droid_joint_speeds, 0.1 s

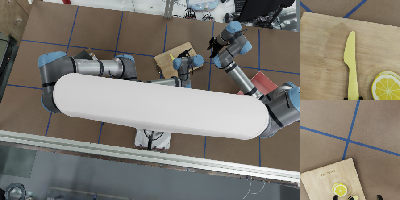R joints 61 -63 103 -99 136 117, 553 -332 243, -5 16 -99, -97 -26 1, 66. L joints -24 -179 -25 -100 -89 -116, 516 -162 39, 24 23 -94, 69 -72 0, 21. Camera -185 29 1581, 25 2 -97, 12 -99 1

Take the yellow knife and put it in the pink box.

[0.00, 0.00, 0.00, 0.00, 0.00, 0.00, 0.24, -0.02, 0.06, -0.23, 0.17, -0.01, 0.01, 1.00]
